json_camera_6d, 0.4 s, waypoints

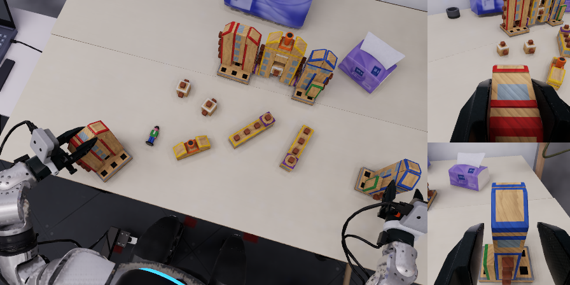R 410 101 705, 38 -76 52, 92 38 -11, 49. L -277 -16 722, 68 -56 47, 70 68 -22, 31. Camera 857, 0 -29 -96
{"right": {"position": [0.410, 0.101, 0.705], "rotation": [0.116, -0.517, -0.848, 0.917, 0.384, -0.109], "gripper": 0.049}, "left": {"position": [-0.277, -0.016, 0.722], "rotation": [0.194, -0.476, -0.858, 0.704, 0.677, -0.216], "gripper": 0.031}}

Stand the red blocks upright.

{"right": {"position": [0.409, 0.100, 0.705], "rotation": [0.116, -0.517, -0.848, 0.917, 0.383, -0.109], "gripper": 0.050}, "left": {"position": [-0.293, -0.056, 0.707], "rotation": [0.157, -0.477, -0.864, 0.789, 0.587, -0.181], "gripper": 0.000}}
